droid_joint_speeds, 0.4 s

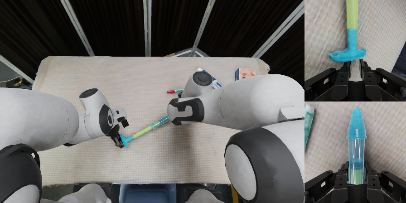R joints 9 17 1 -145 0 163 23, 451 -173 26, 1 0 -100, -85 -53 -1, 25. L joints -6 6 -6 -160 -30 141 29, 254 145 30, -41 -25 -88, -75 -46 48, 17. Camera 152 -10 852, 37 1 -93, 5 -100 1

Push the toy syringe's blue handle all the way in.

[0.00, 0.00, 0.00, 0.00, 0.00, 0.00, 0.00, 0.99, -0.05, 0.06, -0.04, 0.10, -0.02, -0.01, -0.08, 0.80]
